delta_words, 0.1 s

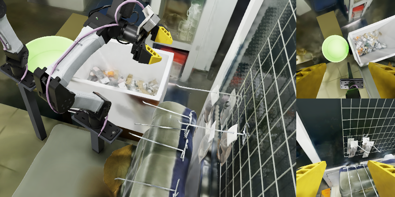R 114 547 672, 91 13 -40, -40 -2 -92, 94. L -367 664 1150, 25 90 35, 84 -2 -55, 94. Camera 1300, 9 76 64, 99 -12 0

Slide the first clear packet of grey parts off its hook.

R left 1 up 7 near 7 tipaway 1 cw 3 tipright 2
